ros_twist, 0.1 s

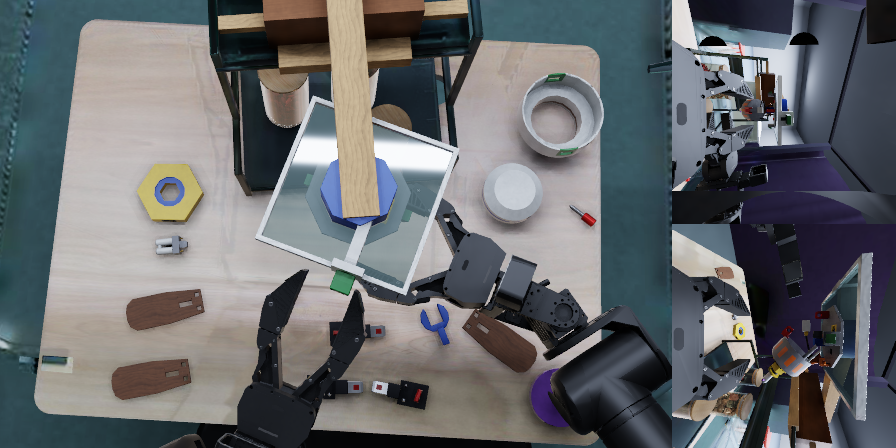R 368 36 214, 36 93 -10, 93 -36 1, 86. L 279 68 314, 92 -32 22, -33 -94 1, 55. Camera 167 53 1206, 20 1 -98, 6 -100 0

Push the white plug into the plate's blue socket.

right_twist: {linear: {x: 0.000, y: 0.000, z: 0.000}, angular: {x: 0.00, y: 0.00, z: 0.00}}
right_gripper: {position: 0.087}
left_twist: {linear: {x: 0.042, y: -0.013, z: 0.013}, angular: {x: 0.00, y: 0.00, z: 0.00}}
left_gripper: {position: 0.054}
